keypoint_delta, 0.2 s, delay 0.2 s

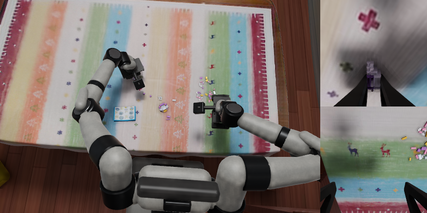R 237 1086 294, 0 100 0, 6 0 100, 89. L -128 1209 526, -1 100 0, -91 -1 -42, 15. Camera 1221, 0 96 29, 100 0 0

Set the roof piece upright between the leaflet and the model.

L499476503506500502495500497
